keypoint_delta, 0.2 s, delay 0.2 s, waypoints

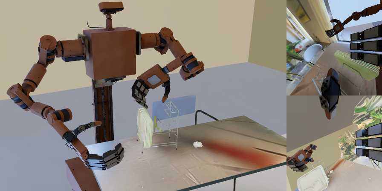R -174 642 1288, 65 -59 49, -62 -78 -11, 98, tips -132 -37 143, -203 -147 123, -181 -179 119, -155 -205 106. L 78 648 1707, 27 43 -86, -95 -4 -31, 80, tips -134 52 135, -174 143 127, -148 171 126, -120 193 114. Camera 939, 0 34 94, 100 0 0

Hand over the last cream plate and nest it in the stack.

R499502500497498501504504500t500500500i499500500m500500500r500500500 L585468540483497491525495506t501494504i478519492m478520491r480520492
